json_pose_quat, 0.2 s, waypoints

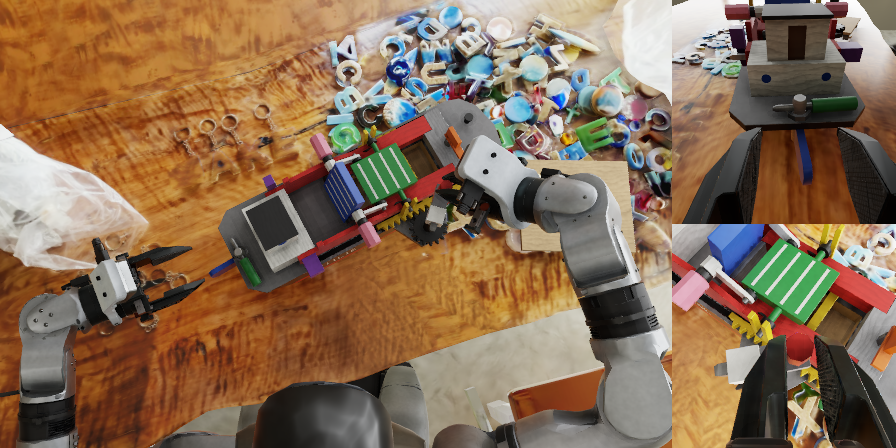R 327 -128 161, 32 67 -67, 90 -43 1, 14. L 226 187 106, 44 -87 -21, -89 -45 -2, 40. Camera 117 -2 846, 23 1 -97, 4 -100 0
{"right": {"position": [0.327, -0.128, 0.161], "rotation": [0.213, -0.773, -0.490, -0.343], "gripper": 0.014}, "left": {"position": [0.226, 0.187, 0.106], "rotation": [0.325, 0.658, -0.413, 0.539], "gripper": 0.040}}

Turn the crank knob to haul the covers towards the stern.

{"right": {"position": [0.327, -0.121, 0.159], "rotation": [0.214, -0.774, -0.490, -0.340], "gripper": 0.000}, "left": {"rotation": [0.326, 0.657, -0.413, 0.540]}}
